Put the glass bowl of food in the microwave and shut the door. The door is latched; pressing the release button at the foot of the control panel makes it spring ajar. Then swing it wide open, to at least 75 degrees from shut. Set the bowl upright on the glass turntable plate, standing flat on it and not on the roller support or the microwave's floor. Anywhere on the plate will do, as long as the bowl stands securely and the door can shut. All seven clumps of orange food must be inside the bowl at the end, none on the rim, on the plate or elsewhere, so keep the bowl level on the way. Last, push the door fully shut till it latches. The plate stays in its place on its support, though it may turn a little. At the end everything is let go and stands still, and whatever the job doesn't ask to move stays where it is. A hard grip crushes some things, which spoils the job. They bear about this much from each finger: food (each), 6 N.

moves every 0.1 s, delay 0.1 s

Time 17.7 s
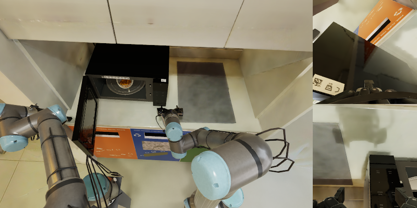C558 R527734393499558581400500499087 L394709358547581535440500580000

R523498496
R512498497
R506499498
R503499499
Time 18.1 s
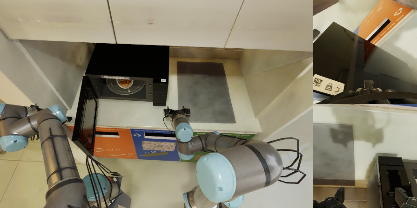C558 R535733392497559581400500497087 L394709358547581535440500580000

hold
hold
hold
hold
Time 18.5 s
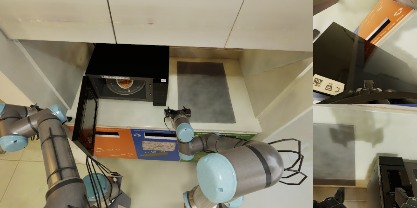C558 R535733392497559581400500497087 L394709358547581535440500580000

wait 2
L504500500
L509500500
L519500501
L526500501
L538500500500496500500
L547500499500492500500
